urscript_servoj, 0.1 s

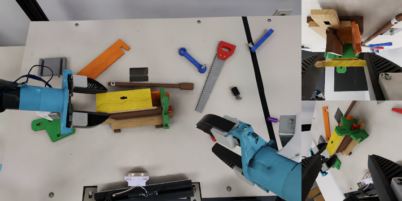R joints 13 37 -38 24 56 54, 174 -154 204, 54 48 -69, -50 -48 -72, 73. L joints 2 105 -48 -71 66 -43, 295 88 80, 6 -86 -51, 100 8 -1, 60. Camera 105 -31 619, 34 -1 -94, -3 -100 0
servoj([0.2214, 0.6410, -0.6656, 0.4207, 0.9730, 0.9443]) # right
rq_move(60) # right
servoj([0.0411, 1.8251, -0.8340, -1.2430, 1.1466, -0.7432]) # left
rq_move(94) # left

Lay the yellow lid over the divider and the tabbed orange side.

rq_move(59) # right
servoj([0.0344, 1.8310, -0.8306, -1.2532, 1.1412, -0.7318]) # left
rq_move(206) # left
